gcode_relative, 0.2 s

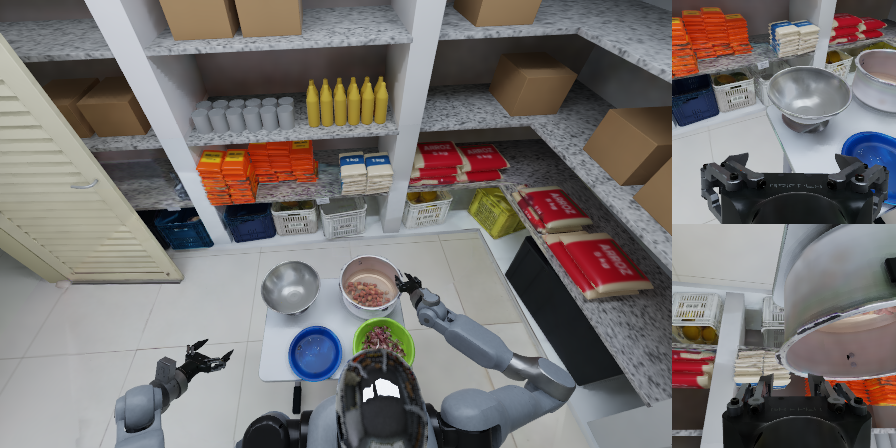R 582 -225 173, 83 14 -54, -16 99 0, 41. L 298 453 266, 73 -33 -59, -40 -92 2, 102. Camera -92 57 1283, 66 -1 -75, -5 -100 -3

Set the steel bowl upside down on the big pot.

T1 G91 G1 X-11.7 Y37.7 Z2.2 A-0.7 B-3.4 C9.6 S42.1
